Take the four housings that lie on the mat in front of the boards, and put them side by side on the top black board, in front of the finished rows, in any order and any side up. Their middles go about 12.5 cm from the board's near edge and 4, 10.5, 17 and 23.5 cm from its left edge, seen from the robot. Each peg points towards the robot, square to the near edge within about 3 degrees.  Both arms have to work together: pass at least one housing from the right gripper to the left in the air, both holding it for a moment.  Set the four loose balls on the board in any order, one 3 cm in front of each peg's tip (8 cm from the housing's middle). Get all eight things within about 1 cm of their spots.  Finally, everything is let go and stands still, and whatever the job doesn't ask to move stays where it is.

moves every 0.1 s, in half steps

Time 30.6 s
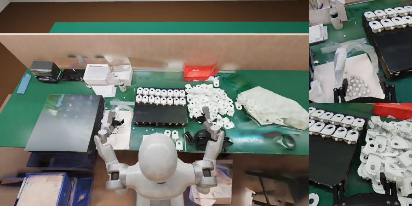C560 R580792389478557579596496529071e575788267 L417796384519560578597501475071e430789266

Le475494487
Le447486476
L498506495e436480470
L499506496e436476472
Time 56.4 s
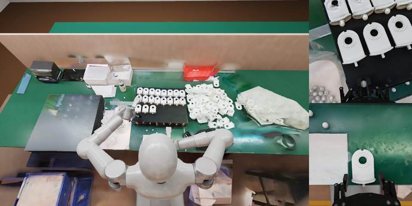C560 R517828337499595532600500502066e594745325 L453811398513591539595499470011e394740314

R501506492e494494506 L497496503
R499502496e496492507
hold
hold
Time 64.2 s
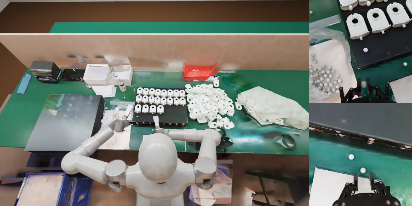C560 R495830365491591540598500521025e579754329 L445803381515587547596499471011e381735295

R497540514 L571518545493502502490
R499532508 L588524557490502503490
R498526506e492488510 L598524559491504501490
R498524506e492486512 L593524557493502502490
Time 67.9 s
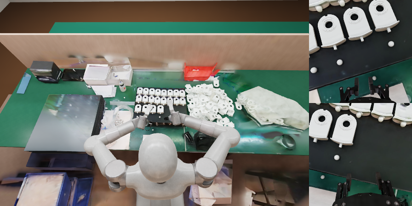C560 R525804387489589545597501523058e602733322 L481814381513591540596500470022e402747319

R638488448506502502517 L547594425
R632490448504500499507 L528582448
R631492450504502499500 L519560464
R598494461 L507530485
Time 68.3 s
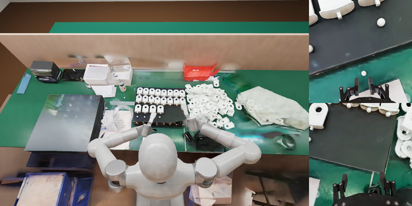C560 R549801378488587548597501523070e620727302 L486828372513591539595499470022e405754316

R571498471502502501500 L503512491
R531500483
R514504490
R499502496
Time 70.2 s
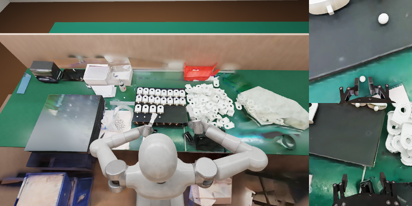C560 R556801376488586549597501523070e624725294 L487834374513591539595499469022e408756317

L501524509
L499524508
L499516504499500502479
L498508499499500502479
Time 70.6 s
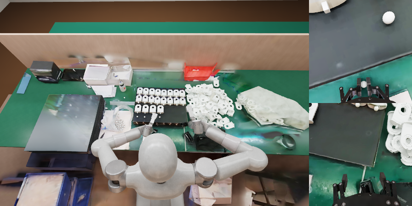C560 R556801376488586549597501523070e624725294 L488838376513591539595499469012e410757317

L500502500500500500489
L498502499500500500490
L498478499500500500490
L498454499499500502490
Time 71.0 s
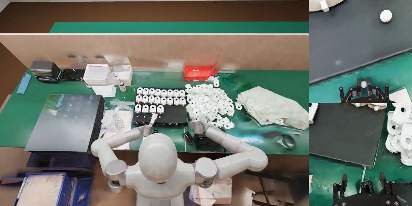C560 R555801376488586549597501523070e624725294 L488836374513592538595500469011e409756318

L499422510
L499404515
L497398535
L497398552
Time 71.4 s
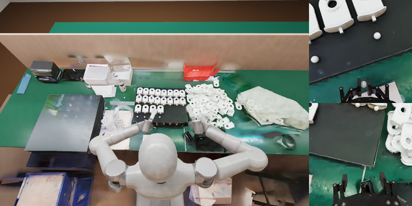C560 R555801376488586549597501523070e624725294 L488818378513592537595500469011e408751321

L495430583
L496462604
L495484583
L497488558
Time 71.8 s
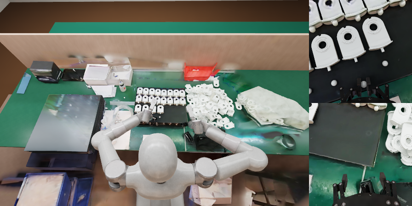C560 R555801376488586549597501523070e624725294 L487811393513591539595500469011e412746326

L497496528
L498496512
L499496504
L499496502
L499496502
L499496502
L499496502
hold
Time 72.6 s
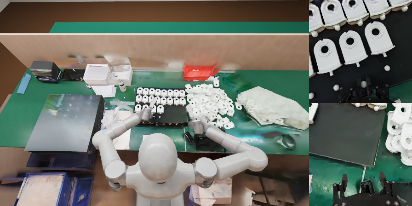C560 R555801376488586549597501523070e624725294 L487811396512591539595500469011e414745327

hold
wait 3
L498516506
L499530510
L499536504
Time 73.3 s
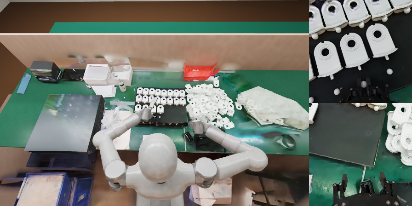C560 R555801376488586549597501523070e624725294 L487812398513591540595500469011e414746327

L499534496
L499522496498500499514
L499512496498500499512
L501504498500500500509
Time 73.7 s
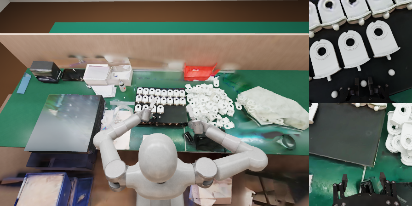C560 R555801376488586549597501523070e624725294 L487816398513591539595500469021e414747327

L501504498
L499478497
L498450495
L470428483503494499500
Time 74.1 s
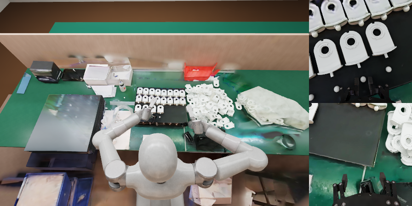C560 R555801376488586549597501523070e624725294 L487811397513591538595500469021e414745327

L443424468505490498500
L424430457507488498540
L420434450507486498540
L438452460504490499537
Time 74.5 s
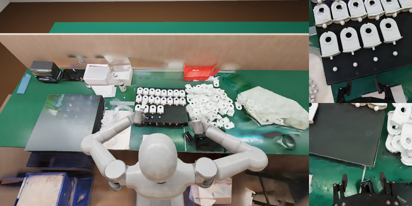C560 R555801376488586549597501523070e624725294 L471796387510590543598499479058e398739318

L458466475504494499518e458460473
L481484487502496501508e479470488
L491496497
hold
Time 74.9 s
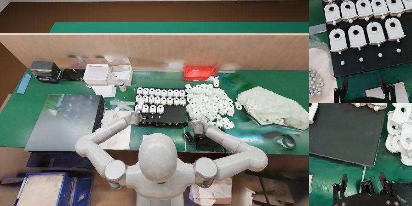C560 R555801376488586549597501523070e624725294 L467792385509589545598500481070e394735316

hold
hold
hold
hold
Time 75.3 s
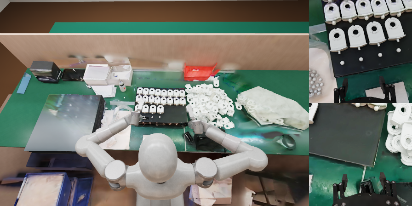C560 R555801376488586549597501523070e624725294 L467792385509589544598500481070e394735316

hold
hold
hold
hold
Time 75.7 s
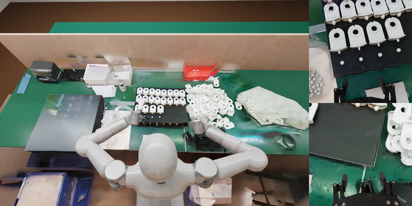C560 R555801376488586549597501523070e624725294 L467792385509589544598500481070e394735316

hold
hold
hold
hold
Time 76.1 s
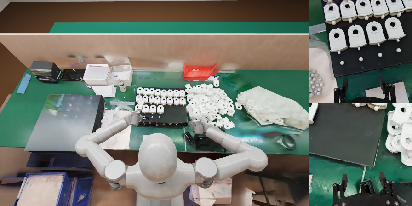C560 R555801376488586549597501523070e624725294 L467792385509589544598500481070e394735316

done
